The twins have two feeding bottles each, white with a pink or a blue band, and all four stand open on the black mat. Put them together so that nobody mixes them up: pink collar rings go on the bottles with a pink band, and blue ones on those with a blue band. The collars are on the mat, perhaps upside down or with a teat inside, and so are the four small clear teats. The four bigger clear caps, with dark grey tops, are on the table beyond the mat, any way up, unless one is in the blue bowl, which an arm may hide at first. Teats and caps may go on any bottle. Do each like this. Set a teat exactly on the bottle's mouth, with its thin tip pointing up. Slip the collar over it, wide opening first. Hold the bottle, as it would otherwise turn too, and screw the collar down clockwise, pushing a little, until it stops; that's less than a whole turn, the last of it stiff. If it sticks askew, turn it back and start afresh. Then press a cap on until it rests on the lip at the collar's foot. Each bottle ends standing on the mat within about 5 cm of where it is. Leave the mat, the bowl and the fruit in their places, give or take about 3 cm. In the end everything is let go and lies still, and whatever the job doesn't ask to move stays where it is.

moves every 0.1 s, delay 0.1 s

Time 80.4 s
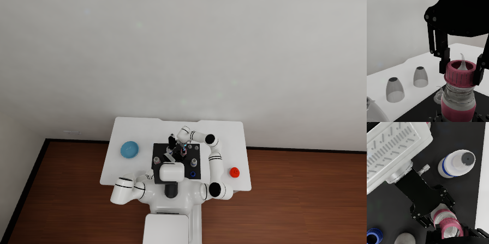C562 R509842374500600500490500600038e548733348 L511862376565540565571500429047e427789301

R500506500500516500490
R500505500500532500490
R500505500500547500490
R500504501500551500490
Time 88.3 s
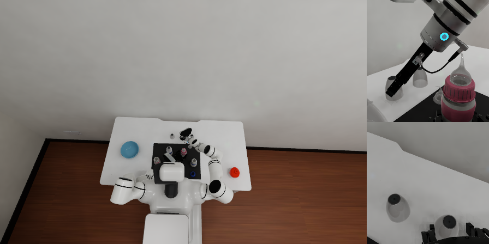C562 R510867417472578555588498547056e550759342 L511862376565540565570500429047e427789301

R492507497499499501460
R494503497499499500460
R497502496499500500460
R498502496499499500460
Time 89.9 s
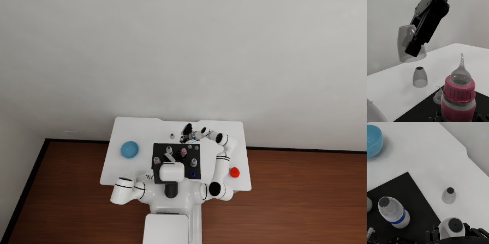C562 R506835394449584519544507590043e565725346 L511862376565540565570500429047e427789301

R510489454505471505490
R509499459507475506490
R508517473504485504490
R505528488501494502490
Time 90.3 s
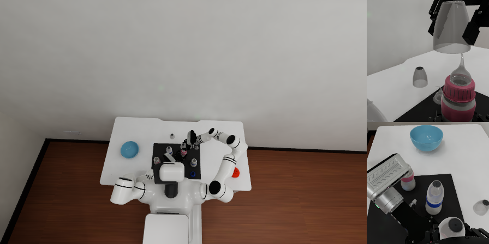C562 R509831376439579503504500600043e577726343 L511862376565540565570500429047e427789301

R501526497
R499519496
R498509499
R499503499
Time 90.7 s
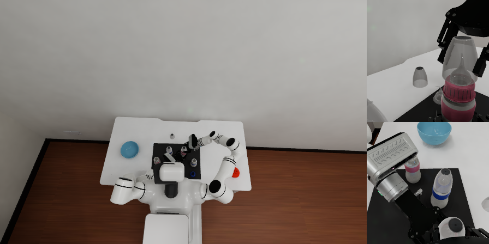C562 R510840375438579501501499600043e578734342 L511862376565540565570500429047e427789301

hold
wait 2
R499503501
R500506501
R500506499
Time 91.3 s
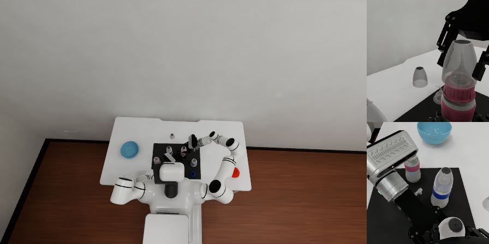C562 R509841375438579501501499600043e578735342 L511862376565540565570500429047e427789301

R500507498
R500500500
R500500500
hold
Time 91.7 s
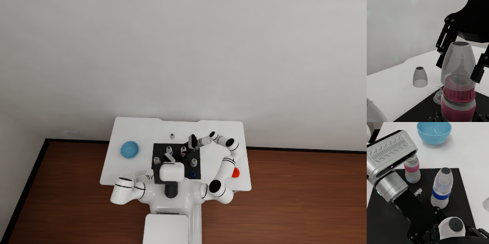C562 R509841375438578501501499600043e578736342 L511862376565540565570500429047e427789301

hold
hold
R502497499501501500490
R502494498
R502495499
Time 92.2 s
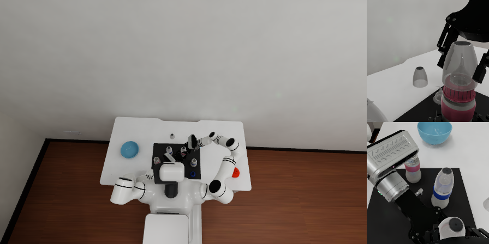C562 R509841374438578502501499600043e578735342 L511862376565540565570500429047e427789301

R501497502
R500498501
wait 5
R499500500501500501490
R499501500502500501490
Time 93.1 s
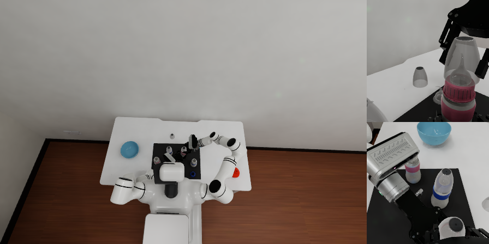C562 R509840374438578502502498600043e579734341 L511862376565540565570500429047e427789301

R500503500
R500504500
R499506500
R499508500
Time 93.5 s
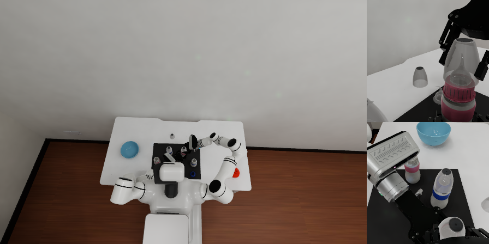C562 R509840374438578503502497600043e580735341 L511862376565540565570500429047e427789301

R499506500
R499506500
R499508500
R499507500
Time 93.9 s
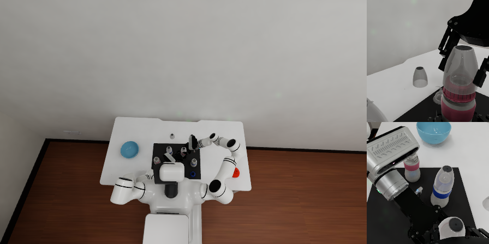C562 R509843374437578503502497600043e580737341 L511862376565540565570500429047e427789301

R500507500
R500508500
R500507500
R500504500
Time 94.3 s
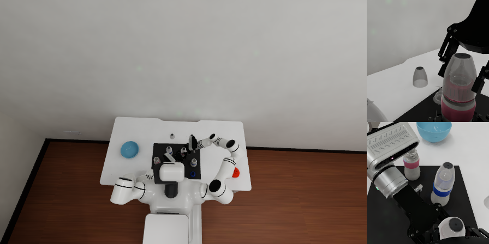C562 R509845374437578503502497600043e579739341 L511862376565540565570500429047e427789301

R500502500
R500502500
R499502500
R500502500
R500502500
R500502500
R500502500
R500502500501500500514 L500501500499500500515
R500502500501500500513 L500501500499500500515
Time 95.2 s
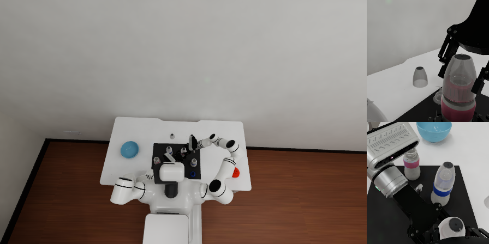C562 R509845374437578503502497600043e579740341 L511862376565540565570500429047e427789301

R500502500501500500512 L499501500500500500514
R498500498 L500495503
R498500499 L501497501
L502497501
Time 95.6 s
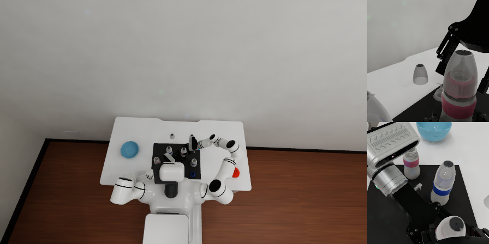C562 R509846374437578504502496600055e580740341 L511863376565541564570500429061e427789301

L501498501
R507491500 L494494493
R513482500 L486491485
R524480504499503497500 L480490478498502501500
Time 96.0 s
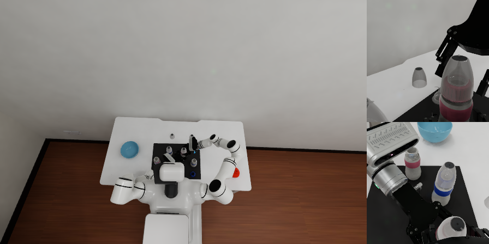C562 R510844374437578504501496600055e580738340 L510860374566540564570500429061e424789299

R530483507498505494500 L480489474498504502500
R540501512496509488495 L490487471498510503500
R545517517495513483495 L499488469497516504500
R547525520496514480492 L506489472498520503500
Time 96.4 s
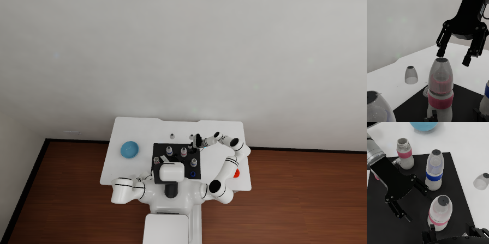C562 R524842376448585505513502599053e581730341 L505855363571543556562500421061e411786296

R544526520496514481494 L508491474498521503500
R536523517498512484493 L510493478500520503500
R530520514499510486500 L512493480501519501500
R520514509499507490500 L510496486501514500500
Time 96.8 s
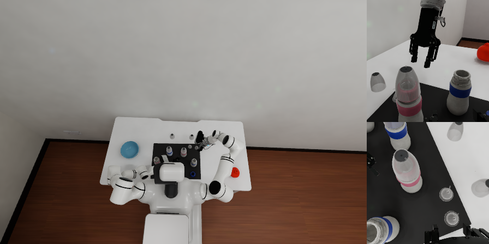C562 R542852383472596508534502594044e572729345 L510851352582547532537498407061e403777311

R514509508500505493500 L506498492502510501500
R506505503500502497500 L503500496501505501500
R502502502 Le500501499
L498501501e498502495
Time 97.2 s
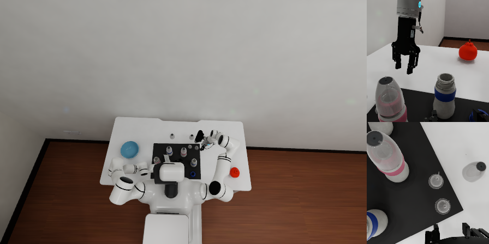C562 R547855385480598509539500592043e567730346 L512851348585547523526499403061e405773320

L498501501
hold
hold
hold
